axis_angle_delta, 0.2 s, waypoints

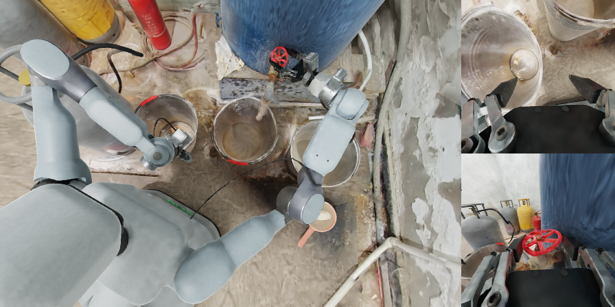R 725 -97 648, 25 96 -14, 97 -26 0, 69. L 298 107 370, 24 10 -96, -24 -96 -16, 101. Camera 225 -186 1325, 16 9 -98, 49 -87 0

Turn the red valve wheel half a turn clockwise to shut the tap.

right position: -0.1 0.0 0.1; rotation: -0.04 0.02 -1.00 7.2; gripper: 6.3
left position: 0.0 0.0 0.0; rotation: 0.21 0.47 0.86 0.1; gripper: 10.1
